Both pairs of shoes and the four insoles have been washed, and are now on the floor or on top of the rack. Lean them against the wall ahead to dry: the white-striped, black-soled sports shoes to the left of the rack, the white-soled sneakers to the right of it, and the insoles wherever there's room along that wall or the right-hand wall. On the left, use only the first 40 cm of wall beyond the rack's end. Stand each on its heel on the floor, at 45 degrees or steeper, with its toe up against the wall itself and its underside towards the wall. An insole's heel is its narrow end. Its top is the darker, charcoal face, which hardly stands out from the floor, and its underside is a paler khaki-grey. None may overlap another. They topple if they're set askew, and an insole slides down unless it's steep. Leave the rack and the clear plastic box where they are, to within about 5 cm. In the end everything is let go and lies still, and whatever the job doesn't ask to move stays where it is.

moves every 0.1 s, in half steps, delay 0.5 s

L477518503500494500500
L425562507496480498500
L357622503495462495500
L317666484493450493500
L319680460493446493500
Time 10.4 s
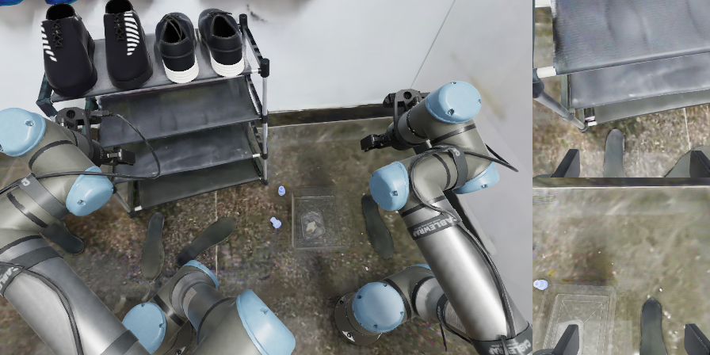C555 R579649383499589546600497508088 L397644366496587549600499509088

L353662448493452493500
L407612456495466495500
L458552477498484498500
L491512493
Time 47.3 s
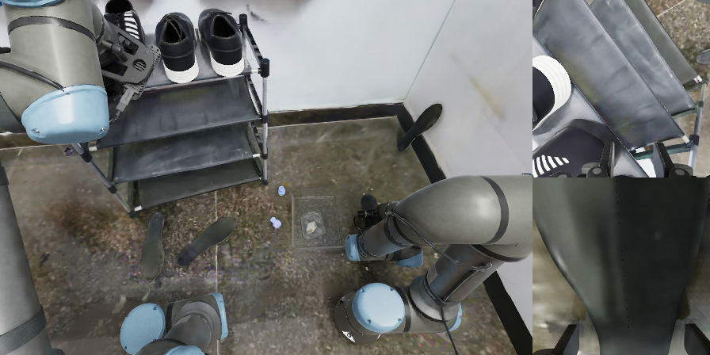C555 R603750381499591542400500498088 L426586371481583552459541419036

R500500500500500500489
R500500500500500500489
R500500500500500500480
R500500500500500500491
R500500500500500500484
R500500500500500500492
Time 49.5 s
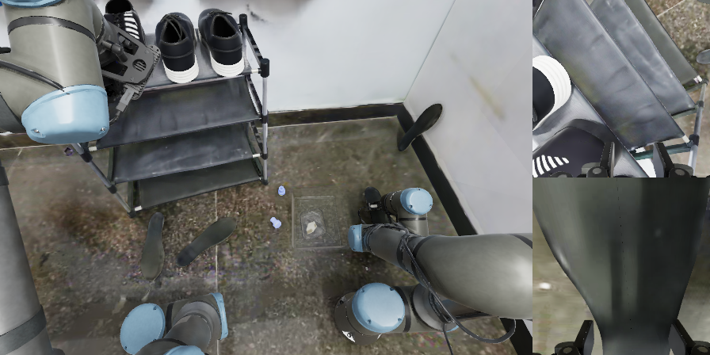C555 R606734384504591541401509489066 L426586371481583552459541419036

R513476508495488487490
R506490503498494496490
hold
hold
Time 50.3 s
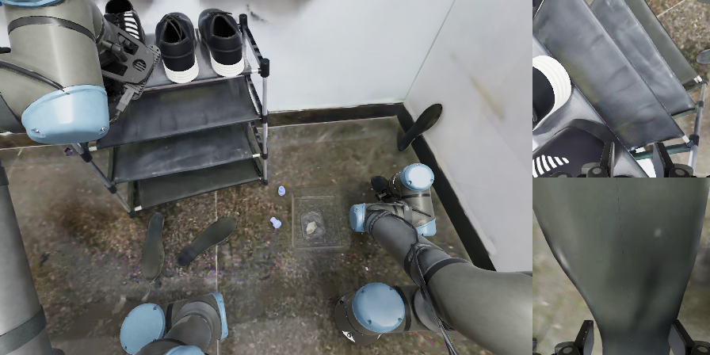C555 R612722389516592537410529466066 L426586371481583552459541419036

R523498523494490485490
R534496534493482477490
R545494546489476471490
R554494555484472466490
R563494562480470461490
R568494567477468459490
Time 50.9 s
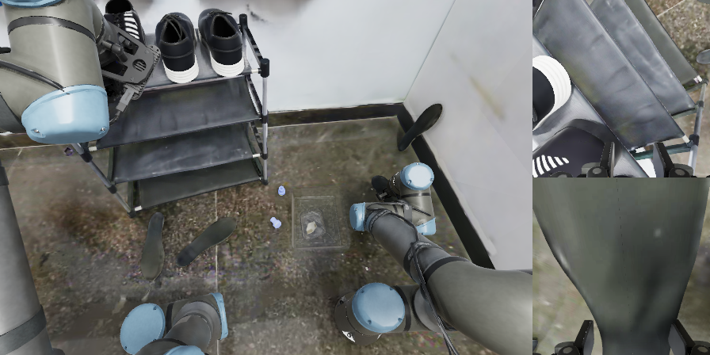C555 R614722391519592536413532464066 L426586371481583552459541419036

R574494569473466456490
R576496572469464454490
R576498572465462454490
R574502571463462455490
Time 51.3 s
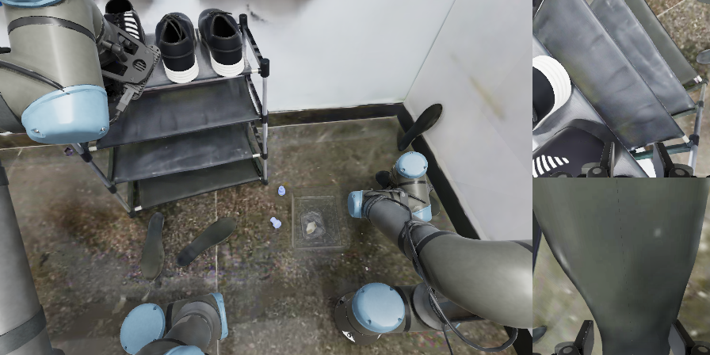C555 R623721400532589532428545447066 L426586371481583552459541419036

R574502569461464457490
R571504565459468459490
R565504560458470463490
R560506556460474465490
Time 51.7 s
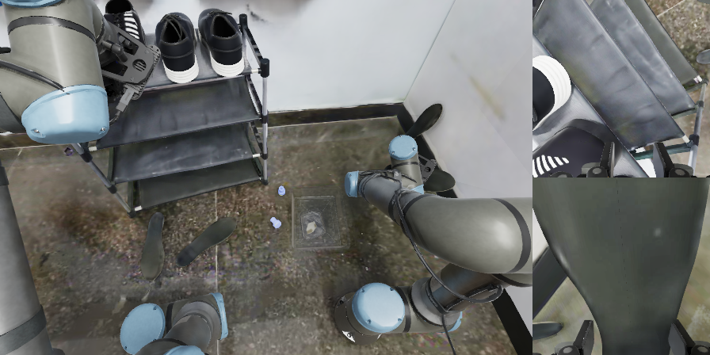C555 R637720413550583526457549424066 L426586371481583552459541419036

R553508547463476469490
R544508540467480474490
R536508533472484481490
R527506525478488485490
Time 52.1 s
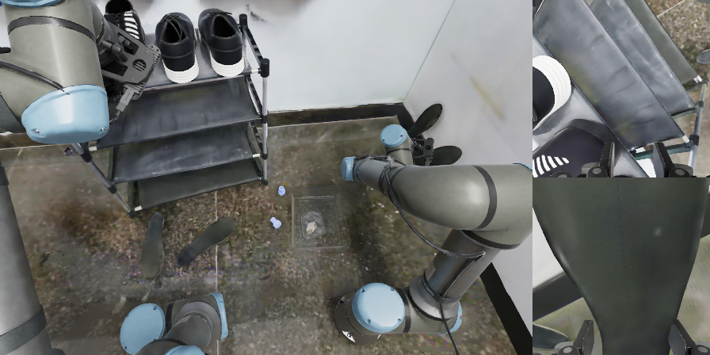C555 R650720425566573518487535407066 L426586371481583552459541419036

R516504514487494490490
R507502505495498495490
hold
hold
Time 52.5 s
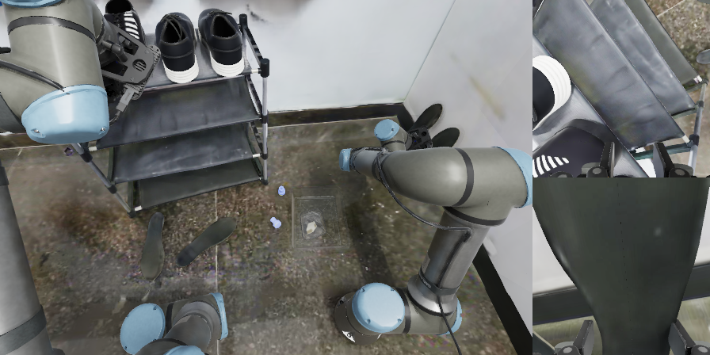C555 R658721433576564513505515401066 L426586371481583552459541419036

hold
hold
R506506501
R510512501
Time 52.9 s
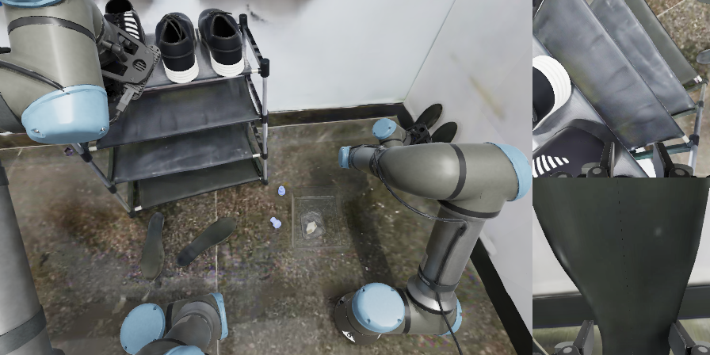C555 R661722435578561512508509401066 L426586371481583552459541419036

R514514502
R514514502
R514514502
R512514501
R506508503
R502504502
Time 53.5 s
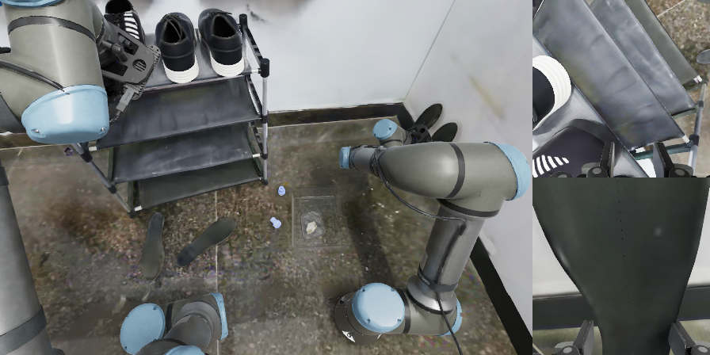C555 R662723435578561512508509401066 L426586371481583552459541419036

R500502500500500500522
R500502500500500500522
R500500500500500500522
R500502500500500500511
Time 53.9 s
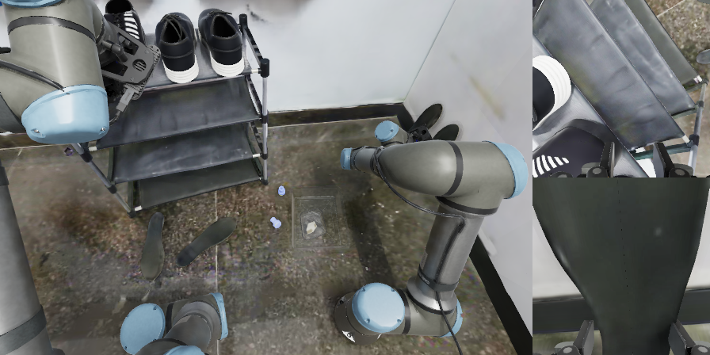C555 R664725435578561512508509401066 L426586371481583552459541419036

R486490496
R472480495
R459466493
R454462494
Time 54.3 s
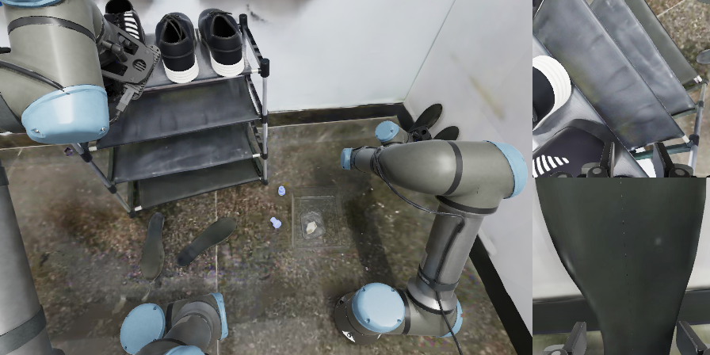C555 R664725436578561512508509401088 L426586371481583552459541419036

R452460494
R454462494
R472474497
R488486499
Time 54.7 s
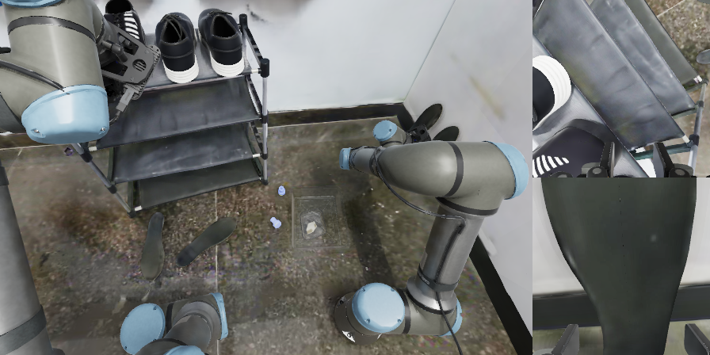C555 R660723435578561512507509401088 L426586371481583552459541419036

hold
hold
hold
hold
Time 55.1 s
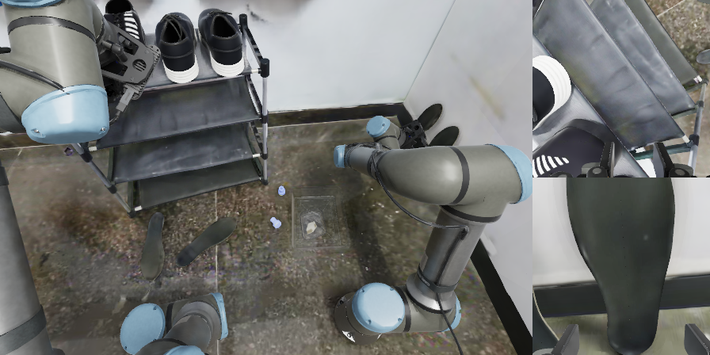C555 R653717434578561512508509401088 L426586371481583552459541419036

hold
hold
hold
R486502502498496502500
R448504512496490503500
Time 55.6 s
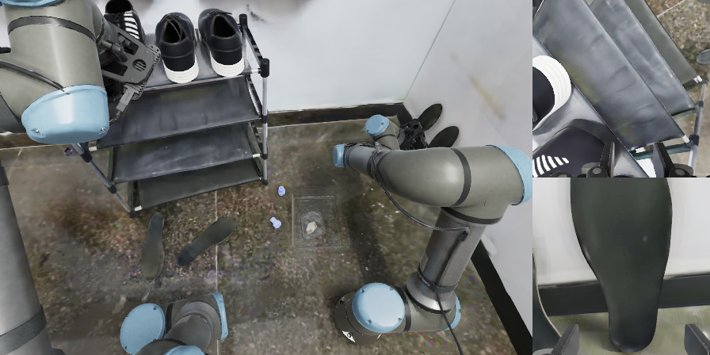C555 R653716434578561512508509401088 L426586371481583552459541419036

R390506525493478507500
R331508532489468509500
R283510526484460512500
R247512512482454512500
R220514486480448514500
R205514456476442511500
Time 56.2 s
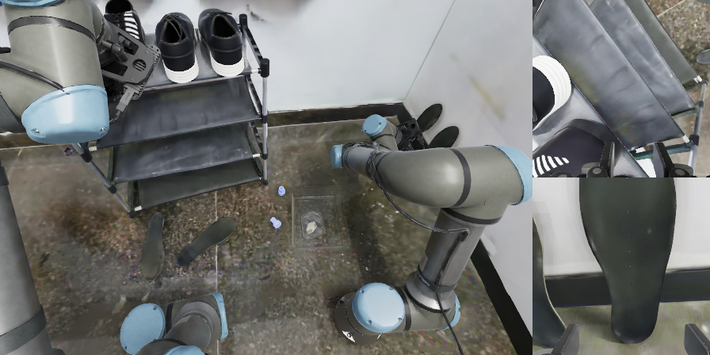C555 R644717436576563515513507401088 L426586371481583552459541419036

R205514424473440511500
R217516393471440509500
R242516368471442507500
R273516348473444503500
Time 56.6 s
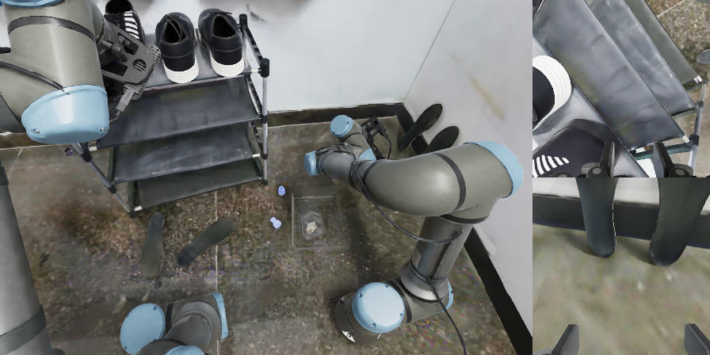C555 R600719438565571528540499409088 L426586371481583552459541419036

R308514340474446499500
R344512342476450497500
R379510354478458497500
R410508374484466498500
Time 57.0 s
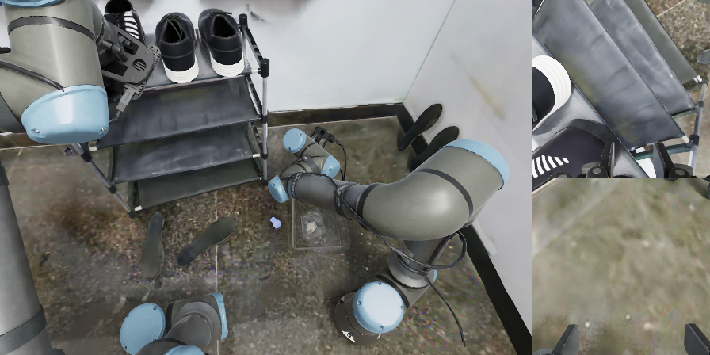C555 R548722421548580536572488432088 L426586371481583552459541419036

R439506404488474497500
R467504442492484497500
R487502474496494498500
R497502494
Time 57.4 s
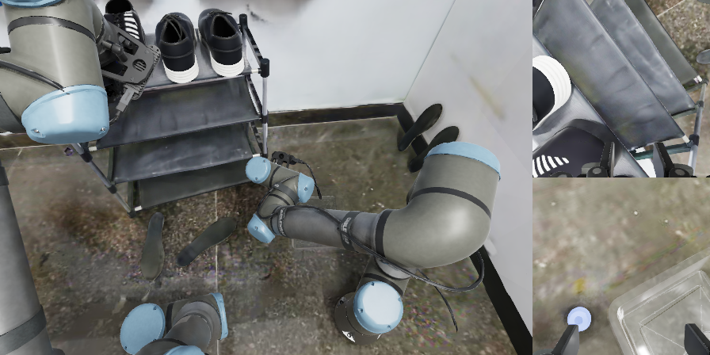C555 R517724392537585537589478460088 L426586371481583552459541419036

hold
hold
hold
R488500501500498502500
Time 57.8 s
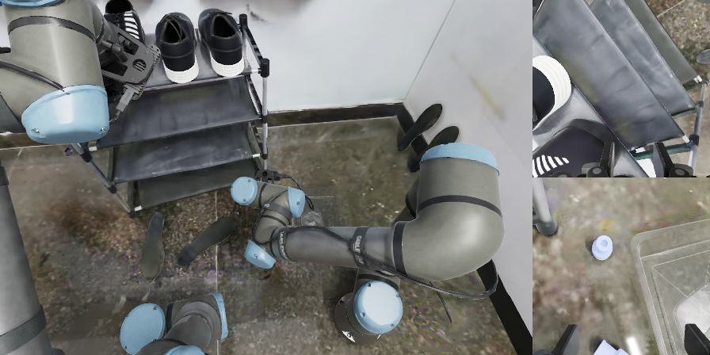C555 R509724379534587537593475473088 L426586371481583552459541419036

R451498504498496504500
R397494506495492507500
R342494505495488509500
R301498500493484511500
R267504492492482513500
R246514481490480515500
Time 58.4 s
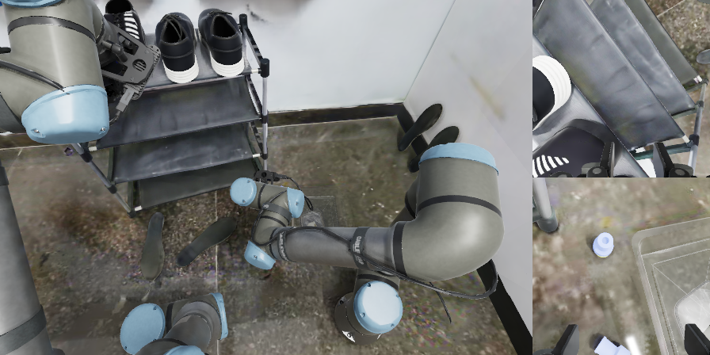C555 R506724379533587537593476473088 L426586371481583552459541419036

R236524466490478517500
R238534454490476517500
R249540441490476515500
R270548436490478515500
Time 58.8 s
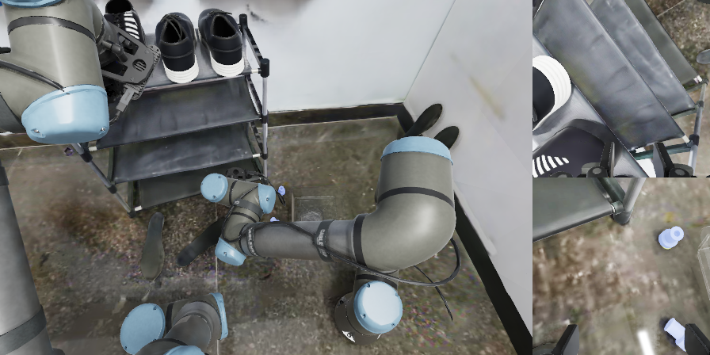C555 R472723380524590536597481483088 L426586371481583552459541419036

R299550433490480513500
R336546438493482511500
R379538447495486507500
R428526465497492506500
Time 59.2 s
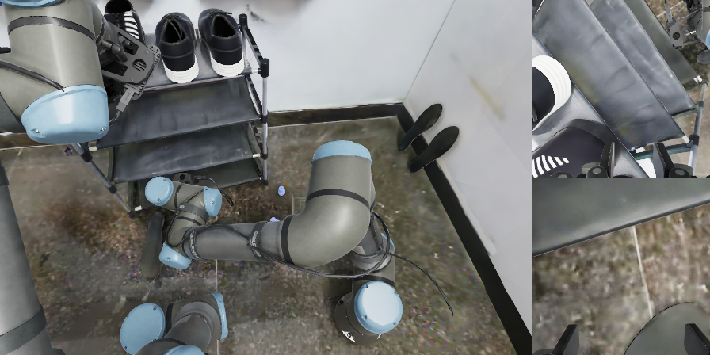C555 R424728372509594532600491498088 L426586371481583552459541419036

R468514484
R491506495
R498502500
hold
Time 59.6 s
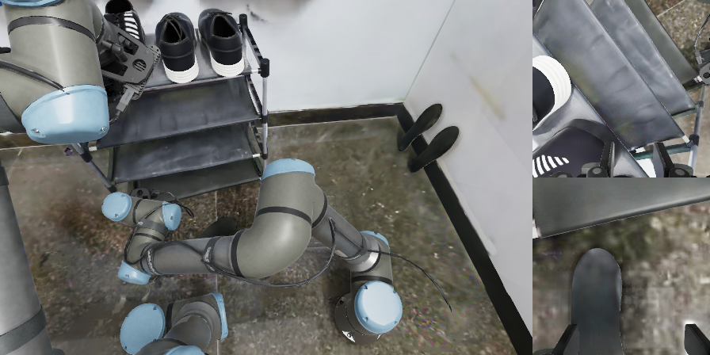C555 R392736361498596528600499510088 L426586371481583552459541419036

hold
hold
R500528500
R504578502
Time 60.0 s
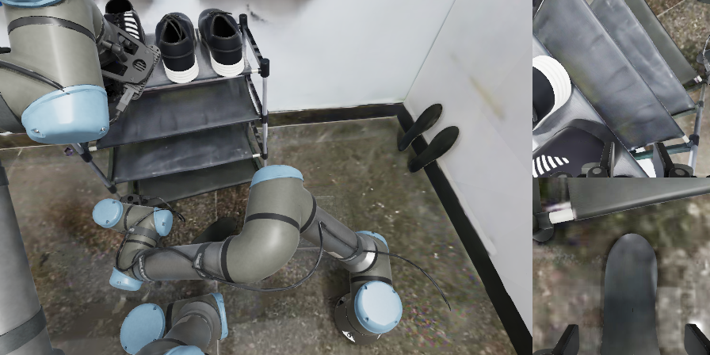C555 R388738359497596528599500511088 L426586371481583552459541419036

R508598503
R508566503
R504520502
hold
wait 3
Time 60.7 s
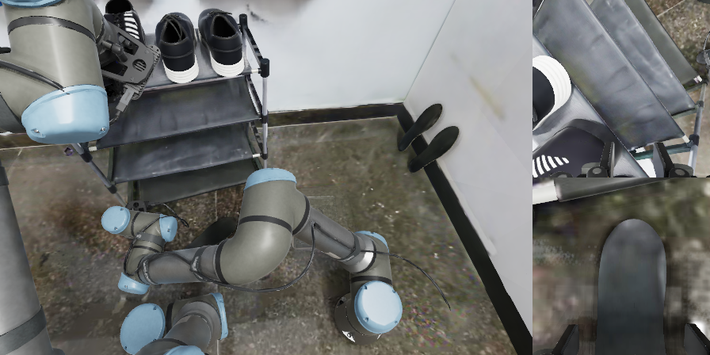C555 R389751359497596528599500511088 L426586371481583552459541419036

hold
hold
R502502500
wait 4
R500498500
R500496500
R500494498
R500492498
R500492500
R498492500
R498492500
R498490500
R498488500
R498490500
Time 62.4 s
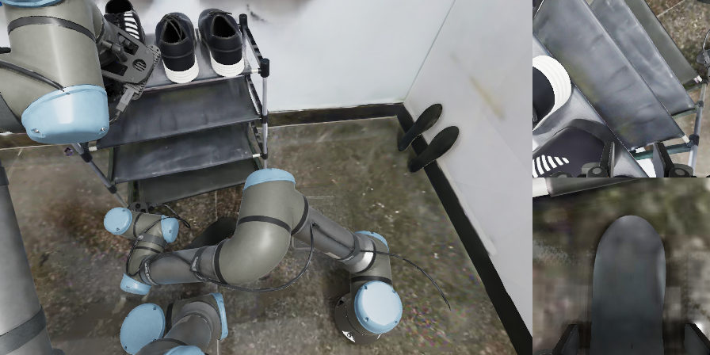C555 R389751360497596528599500511088 L426586371481583552459541419036

R498494500
R498496500
hold
hold
hold
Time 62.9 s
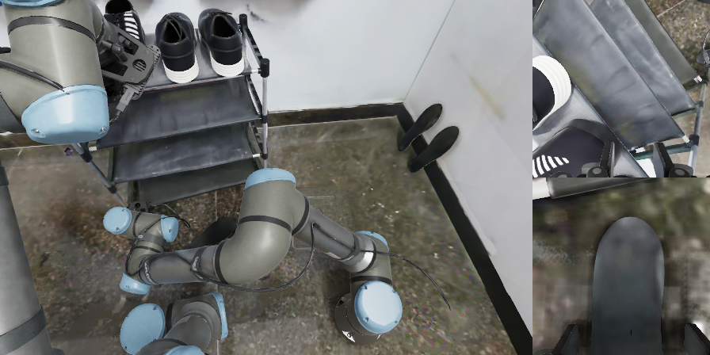C555 R389750360497596528599500511088 L426586371481583552459541419036

hold
R500500500500502500490
R500500500500502500490
R500500500500502500480
R500500500500500500490
R500500500500500500484
R500500500500500500493
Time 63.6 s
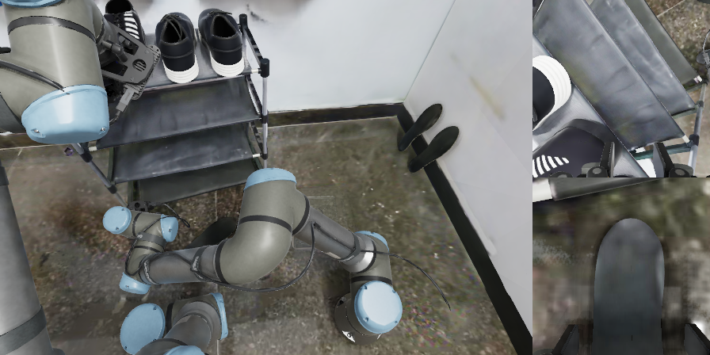C555 R389749360497596528599500511087 L426586371481583552459541419036

R500500500500500500493
R500502500500500500494
R500500500
R500498500
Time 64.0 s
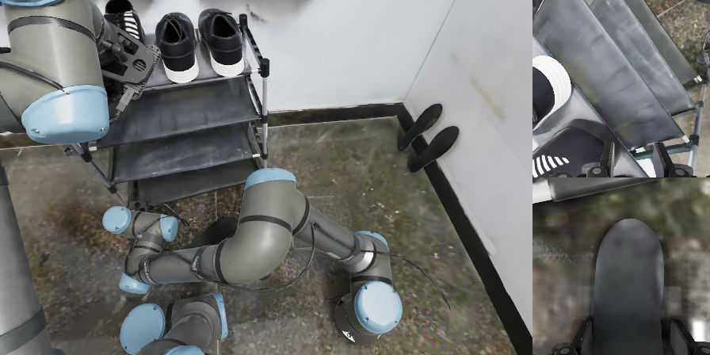C555 R389749360497596528599500510068 L426586371481583552459541419036

R500492500
R500486500
R503466490
R506452481
R520428470496506503460
R532416468491512507490
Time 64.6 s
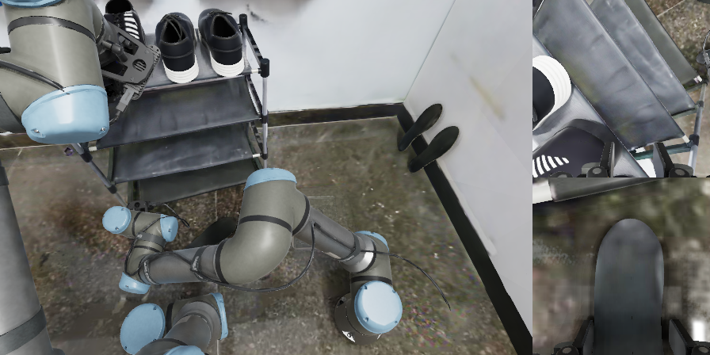C555 R389749360497596528599500510067 L426586371481583552459541419036

R550410472486520512490
R557416477484526516490
R565422480482530518490
R565426480479530520490
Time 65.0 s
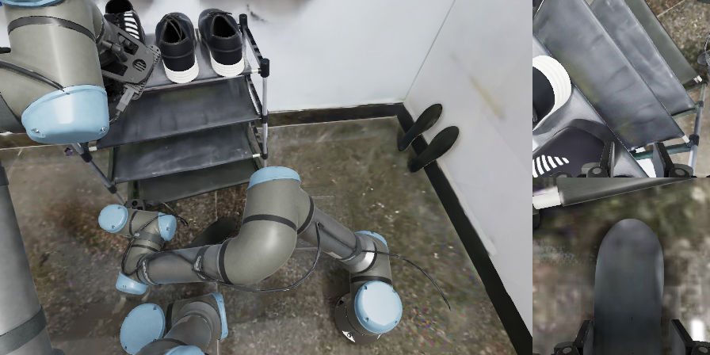C555 R390741357497596527600501510066 L426586371481583552459541419036

R569428478479528520490
R571432478480528518490
R567438478482526516490
R561448479482522514490
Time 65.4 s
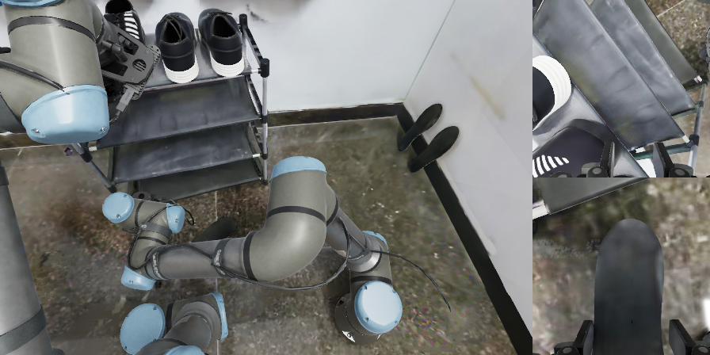C555 R400725352491598519599510494066 L426586371481583552459541419036

R538470488489514509490
R517488496496506503490
hold
hold
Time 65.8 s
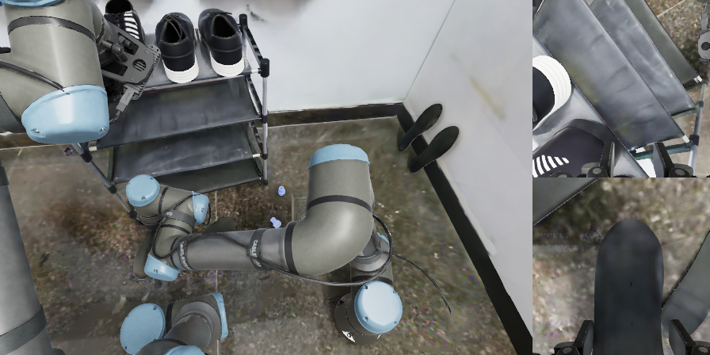C555 R413712348482598508595519475066 L426586371481583552459541419036

hold
hold
R507502511498504500490
R530500538496514503490
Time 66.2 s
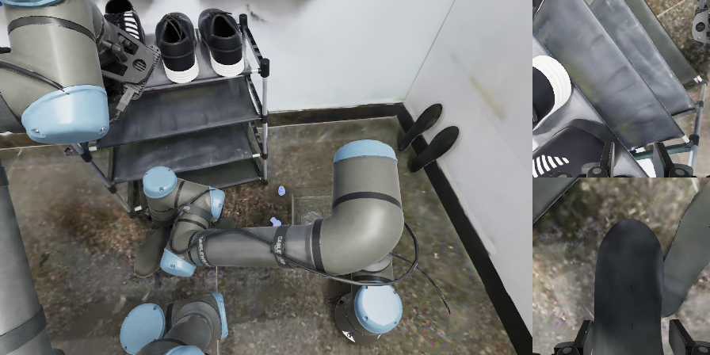C555 R417708346479598505592522469066 L426586371481583552459541419036

R565500578489528511490
R603500613484542518490
R639500636479554524490
R672496642479564528490
R701492637478568532490
R721490621478572534490
R732490599479572538490
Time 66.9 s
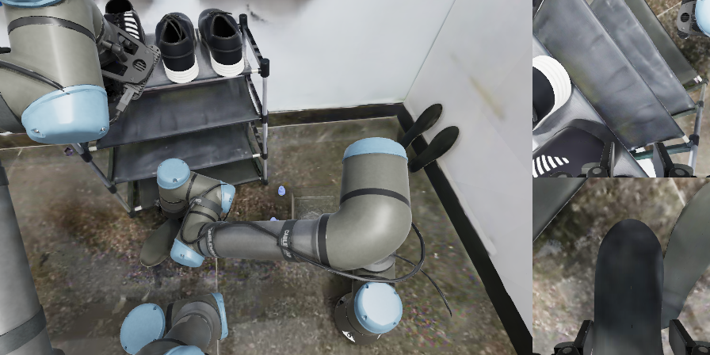C555 R427709358474596503585525454066 L426586371481583552459541419036

R733488571481570538490
R727488542483564538490
R708486515486558535490
R680488496490552531490
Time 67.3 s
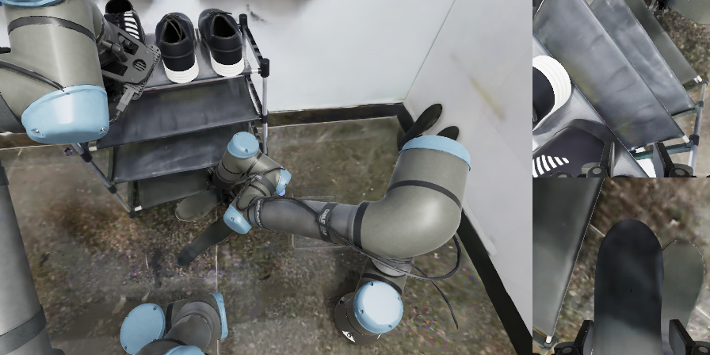C555 R462708383457590505553529420066 L426586371481583552459541419036

R645488483493542525490
R607492481496532520490
R564494486498518514490
R527498493499508506490
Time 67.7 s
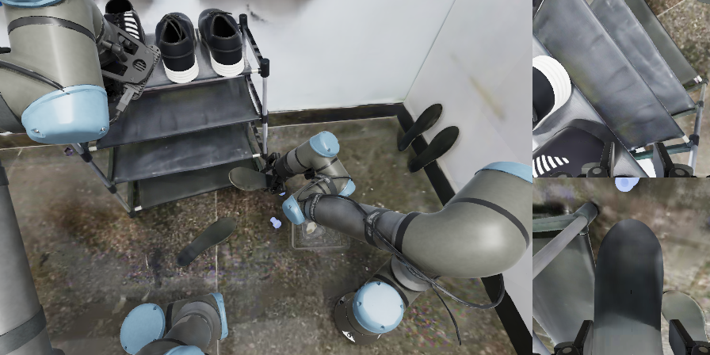C555 R504706393441579517508526404066 L426586371481583552459541419036

R506500499
hold
hold
hold
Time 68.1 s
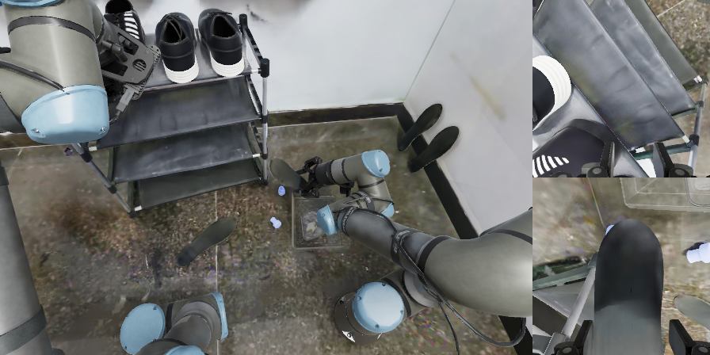C555 R526704390436571528483523404066 L426586371481583552459541419036

R502498514500504500490
R510490552500514502490
R521482607500526504490
R541478664499540508490
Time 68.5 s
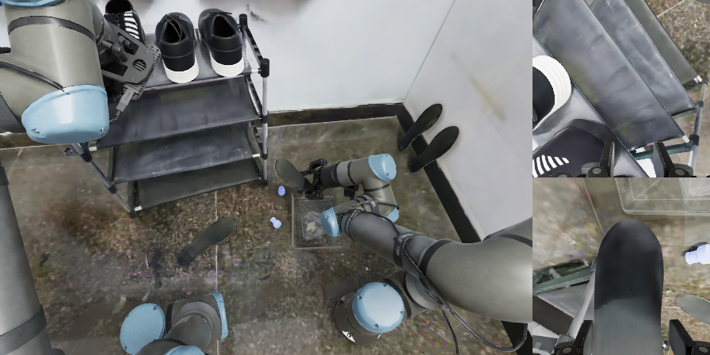C555 R527704389435571529482523404066 L426586371481583552459541419036

R564482707499550510490
R594488741499560512490
R626500759500566516490
R661516767502572518490
R693536757503574523490
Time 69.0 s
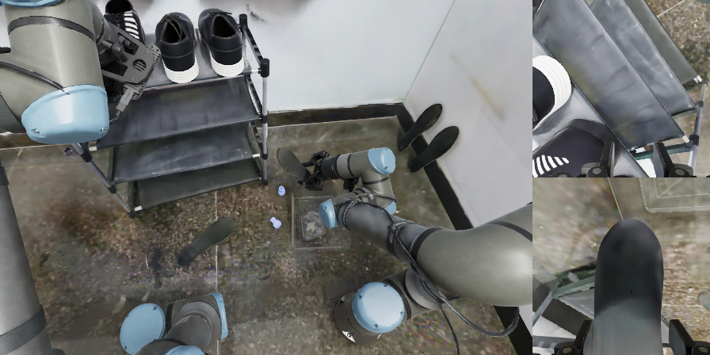C555 R530701406438569537469522408066 L426586371481583552459541419036

R630528655502546514490
R644538638504544515490
R671548637506548517490
R735570671509564523490
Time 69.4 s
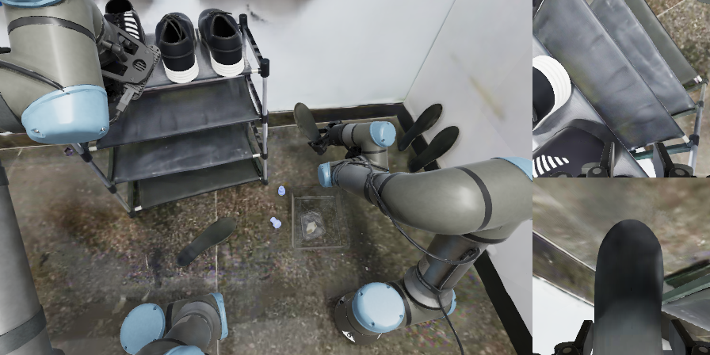C555 R551700452452564561432517428066 L426586371481583552459541419036

R718574627510556521490
R690568592508546517490
R648558558507534513490
R593540533505522509490
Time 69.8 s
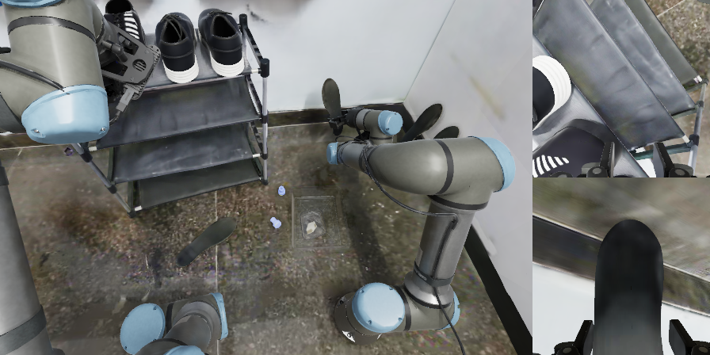C555 R581706484469557576411510456066 L426586371481583552459541419036

R541520513503510504490
R510508501
R502504498
R500504500
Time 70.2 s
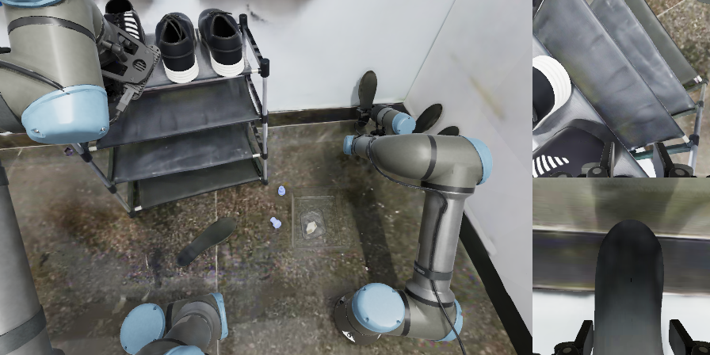C555 R617718504488550586401501486066 L426586371481583552459541419036

R500504500
R500504500
hold
hold
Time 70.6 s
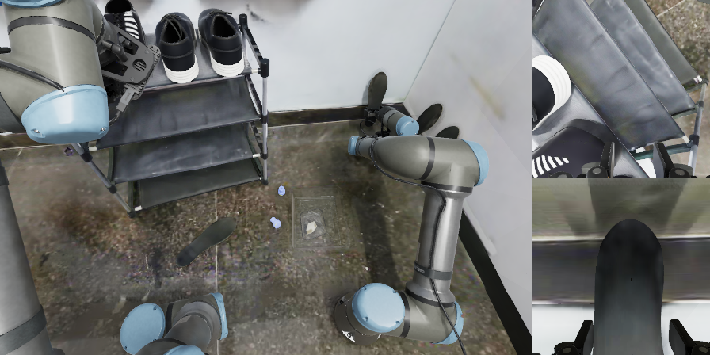C555 R622720505491548587400499490066 L426586371481583552459541419036

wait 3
R500506504
R501510510
R498514514502500500490
R498514514
R499512512504500500490
R499510512
R497506508
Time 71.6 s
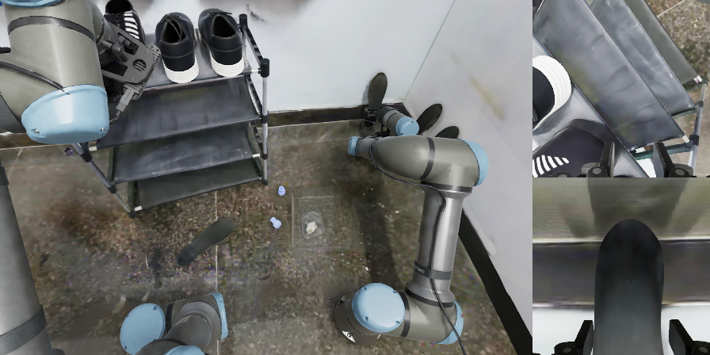C555 R622721506491548587401499490066 L426586371481583552459541419036

R498502504
R498500500500500500522
R498500500500500500522
R498500500500500500522
